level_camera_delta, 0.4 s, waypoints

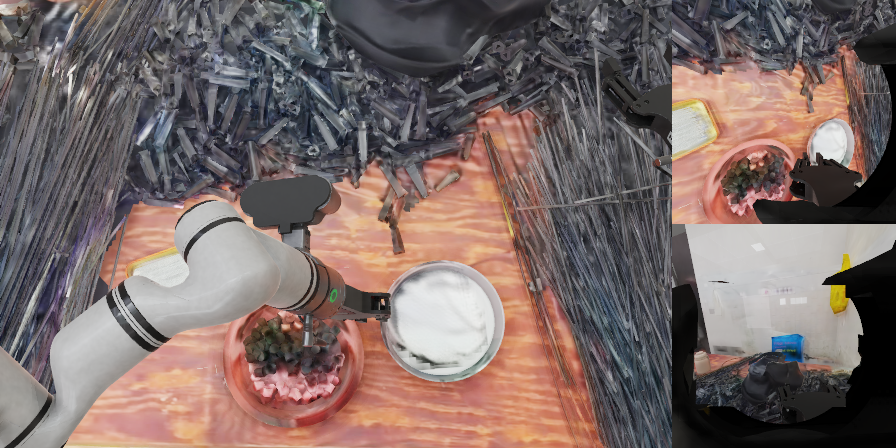R 316 658 352, -25 29 92, 97 2 26, 62. L 41 846 125, 41 91 -1, 91 -41 -1, 19. Camera 908, 0 96 27, 100 0 0

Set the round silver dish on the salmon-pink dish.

L515528499500501500501
